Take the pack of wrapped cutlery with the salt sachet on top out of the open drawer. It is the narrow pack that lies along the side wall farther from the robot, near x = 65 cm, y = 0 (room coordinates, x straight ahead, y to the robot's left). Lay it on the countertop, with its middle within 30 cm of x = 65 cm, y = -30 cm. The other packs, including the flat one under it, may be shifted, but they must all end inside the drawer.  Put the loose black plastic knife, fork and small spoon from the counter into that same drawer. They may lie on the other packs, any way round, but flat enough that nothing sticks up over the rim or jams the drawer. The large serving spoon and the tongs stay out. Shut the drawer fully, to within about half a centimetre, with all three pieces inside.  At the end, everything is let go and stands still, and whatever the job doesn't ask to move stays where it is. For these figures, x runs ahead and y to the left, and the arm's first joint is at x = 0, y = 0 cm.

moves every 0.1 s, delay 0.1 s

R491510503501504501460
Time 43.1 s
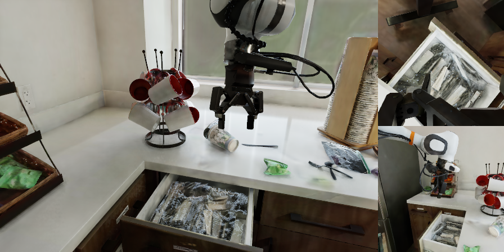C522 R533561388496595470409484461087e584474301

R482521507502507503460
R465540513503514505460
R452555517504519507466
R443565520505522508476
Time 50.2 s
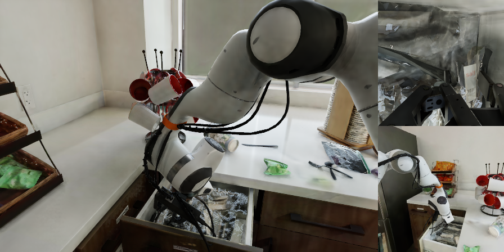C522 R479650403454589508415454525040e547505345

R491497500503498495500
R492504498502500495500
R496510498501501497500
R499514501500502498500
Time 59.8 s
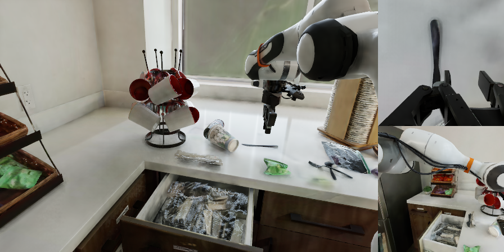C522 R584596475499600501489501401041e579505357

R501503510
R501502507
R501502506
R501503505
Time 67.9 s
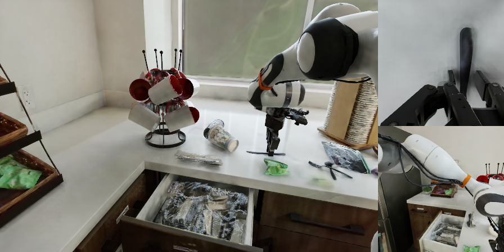C522 R588618466500600500487500401032e579505356

R499501500500500500468
R499501500500500500470
R500501501500500500481
R500501502500500500489
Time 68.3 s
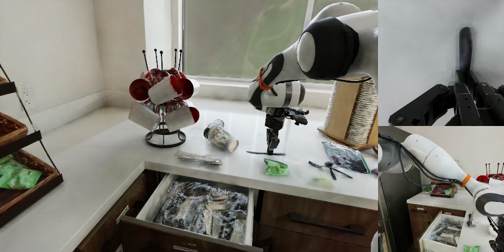C522 R588618466500600500487500401011e579504356

R500501502500500500489
R503490493500500500489
R505478485
R507454476
R507430469
R488426456500501500490
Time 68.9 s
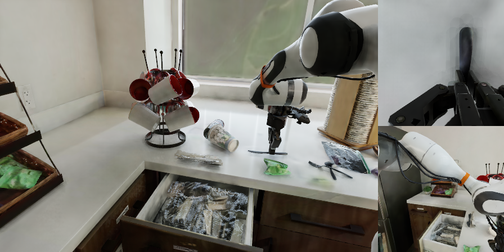C522 R589614464500600500487500401011e579501353

R469432443499504500490
R447456435499506500490
R433478431498508499490
R428493431499509499490
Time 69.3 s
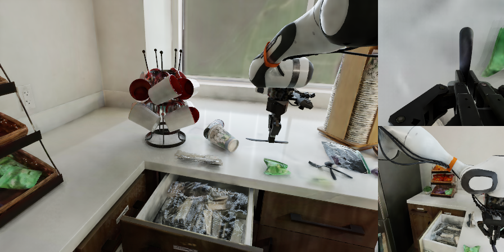C522 R580597452499600500482500402011e578489340

R428500436500509498490
R430501440502509499490
R431499442502509499490
R432497444503510499490
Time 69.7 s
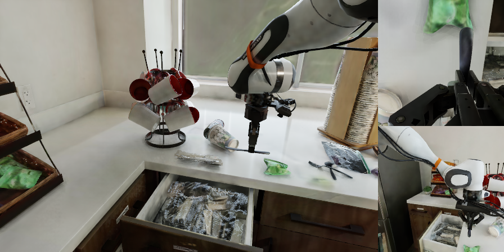C522 R556599433499600497472497404011e574482328

R432496445503510499490
R433499447503510499490
R433503448503510499490
R448525460503508499490
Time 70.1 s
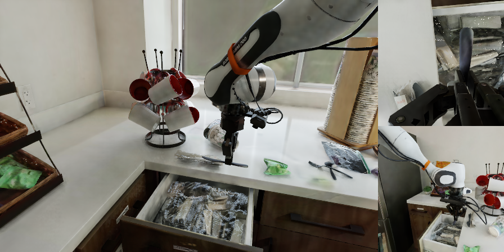C522 R533601416499600497462497408011e572479320

R462547471503505499490
R482567486503503499490
R494581498502501498490
R499581506
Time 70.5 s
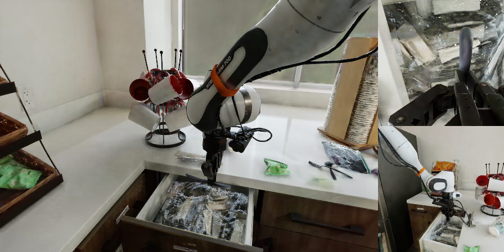C522 R521615404499600498456498410011e567481321

R498576509
R495562510
R493550510
R491533512
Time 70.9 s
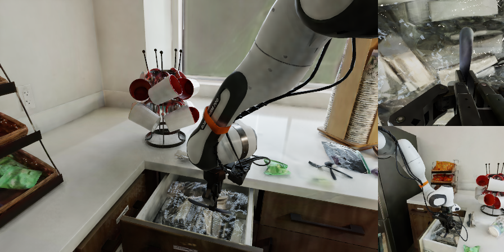C522 R523640403502600499456499410011e559489333

R490521513
R490509513
R490502512
R491498511
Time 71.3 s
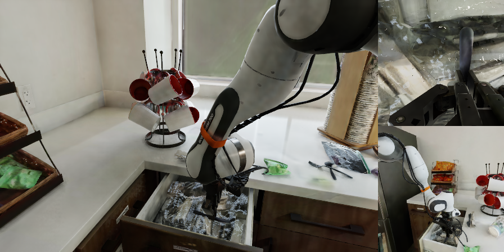C522 R523646403502600499456500410011e556493337

R491497510
R491497510
R493498508
R496500506
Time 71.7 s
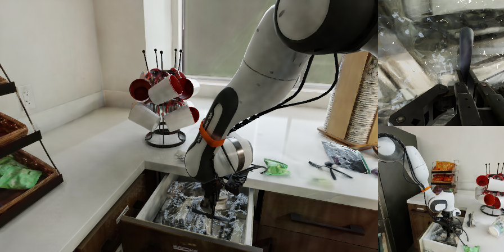C522 R521645405501600500456500410011e556493337

R499501503
hold
hold
hold
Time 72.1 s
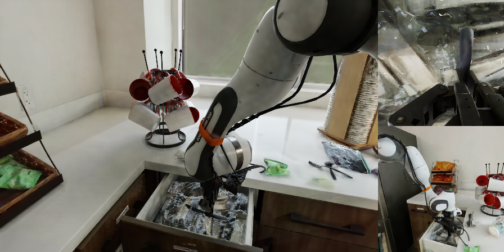C522 R520645406500600500456500410011e557494338

hold
hold
hold
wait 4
R501499499500500500521
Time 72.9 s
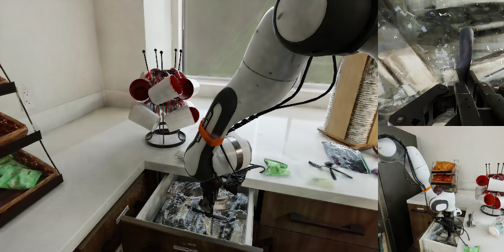C522 R520645406500600500456500410011e556494338

R501499499500500500521
R501499499500500500521
R501499499500500500511
R501485499
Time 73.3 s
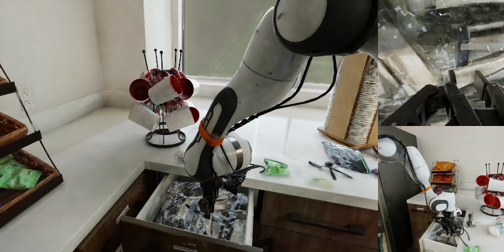C522 R520645406500600500456500410031e557494338

R501472499
R501446498500501500500
R503425497500502500500
R504409495500503500500
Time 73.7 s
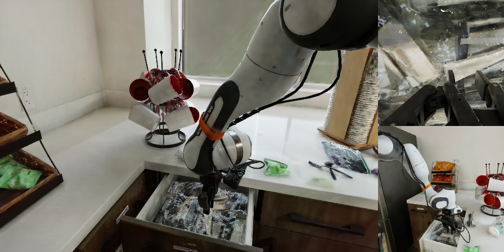C522 R519639407500600500456500410032e559491335

R506401493500504499500
R518404492499505499500
R530411494500507498500
R554438501500507497500
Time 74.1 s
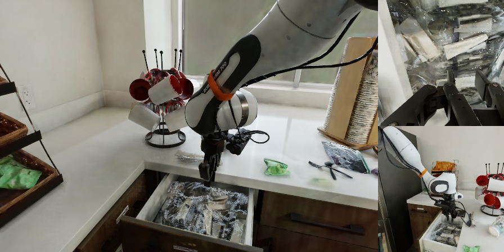C522 R520611408498600500455499411032e568481321

R574463506500507497500
R589486509499507497500
R596498510499505497500
R596502510499504497500
